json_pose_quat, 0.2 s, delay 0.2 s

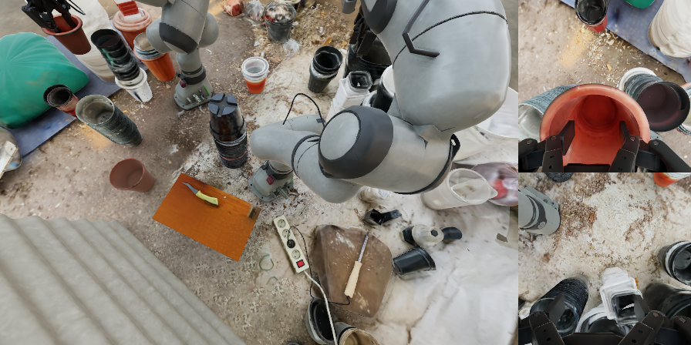R 325 -276 438, -1 -1 -100, 74 67 -1, 88. L -341 423 441, -8 3 -100, 74 67 -4, 60. Camera -281 -524 863, 23 28 -93, 76 -64 0
{"right": {"position": [0.325, -0.276, 0.438], "rotation": [0.002, -0.404, -0.915, 0.004], "gripper": 0.088}, "left": {"position": [-0.341, 0.423, 0.441], "rotation": [0.041, -0.408, -0.912, 0.002], "gripper": 0.060}}

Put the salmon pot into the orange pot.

{"right": {"position": [0.324, -0.276, 0.438]}, "left": {"position": [-0.412, 0.363, 0.407], "rotation": [0.030, -0.230, -0.973, 0.008], "gripper": 0.088}}
